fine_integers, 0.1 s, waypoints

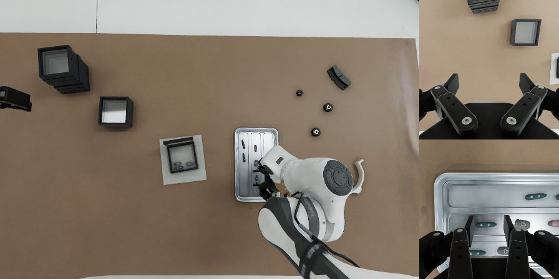R 435 -167 33, 0 28 -96, 100 0 0, 40. L 581 421 315, 3 -1 -100, 0 -100 1, 88. Camera 427 7 886, 15 -3 -99, 0 -100 3
43472,-16725,3286,-20764,-20688,-2962,4004,58128,42095,31529,31289,-10,511,8758

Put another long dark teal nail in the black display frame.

43065,-16950,2810,-20304,-20859,-2998,3979,58128,42092,31533,31289,-10,513,8760
